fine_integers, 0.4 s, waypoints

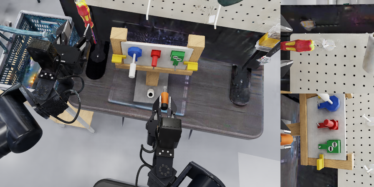R 428 19 243, 94 10 -33, 10 -100 -2, 20. L 555 281 337, 100 0 -6, 1 -100 3, 51. Camera 231 46 857, 32 7 -94, 21 -98 0
42798,1850,24252,-25047,-1047,-17756,2005,55480,28060,33655,22711,393,21446,5101

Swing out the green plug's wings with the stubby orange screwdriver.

45599,5499,13824,-28792,-1383,-11486,705,55476,28051,33648,22710,390,21449,5080
